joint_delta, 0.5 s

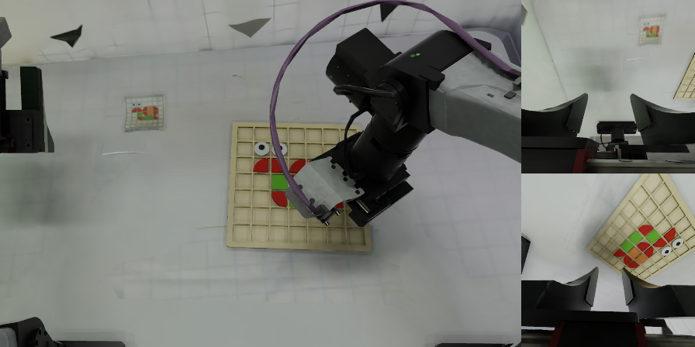R joints 36 99 72 -65 -23 -93, 226 -108 85, -25 29 -92, 78 62 -2, 48. L joints 10 76 63 -52 4 9, 275 350 148, 42 -1 -91, -1 -100 0, 87. Camera 6 11 682, 39 2 -92, 1 -100 -2

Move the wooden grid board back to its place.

done
